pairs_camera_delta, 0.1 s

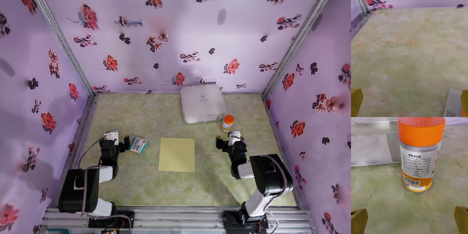R 292 113 1047, -2 -57 82, 100 -2 1, 85. L -321 111 1018, -13 -53 84, 99 -6 12, 93. Camera 985, 0 -55 -83

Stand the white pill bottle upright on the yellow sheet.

R: position x=+8 y=-14 z=-15 rotation rx=+6.4 ry=-2.0 rz=-1.5 grip=+1 | L: position x=+0 y=+0 z=+0
